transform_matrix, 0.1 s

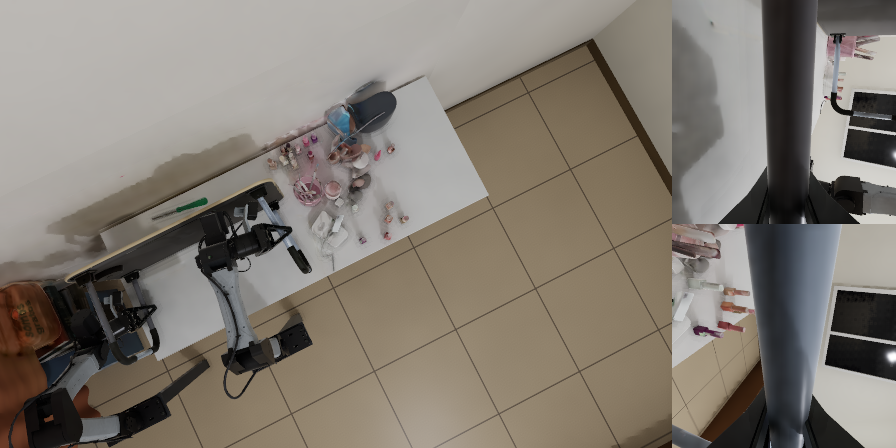R 292 -454 296, -9 -93 -35, 2 -35 94, 15. L 289 44 39, 9 -94 -34, 3 -34 94, 15. Camera 161 -524 1466, 8 -5 -100, -44 -90 1
right matrix: 0.996 0.015 -0.086 0.292 -0.076 -0.352 -0.933 -0.454 -0.045 0.936 -0.350 0.296; gripper: 0.015
left matrix: 0.995 0.031 0.093 0.289 0.098 -0.338 -0.936 0.044 0.003 0.941 -0.339 0.039; gripper: 0.015

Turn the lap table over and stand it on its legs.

right matrix: 0.995 0.050 -0.083 0.290 -0.060 -0.347 -0.936 -0.454 -0.075 0.937 -0.342 0.300; gripper: 0.000
left matrix: 0.996 0.021 0.092 0.290 0.093 -0.331 -0.939 0.044 0.011 0.943 -0.332 0.041; gripper: 0.000
